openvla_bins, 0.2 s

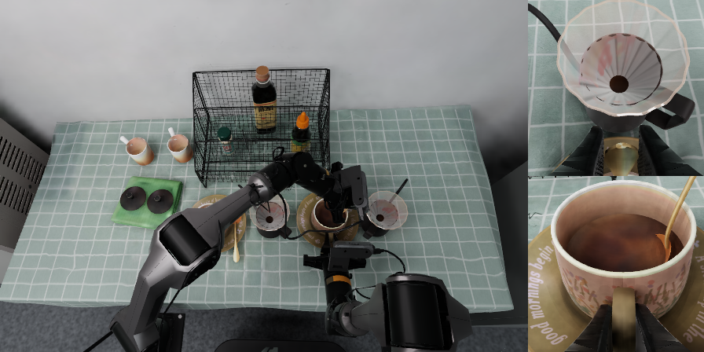R 170 161 826, 5 -57 82, 100 2 -5, 11. L 219 61 772, 73 36 58, -8 89 -45, 16. Camera 873, -5 -43 -90

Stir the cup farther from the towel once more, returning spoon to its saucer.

128 128 128 128 128 128 0 116 133 128 128 128 128 0
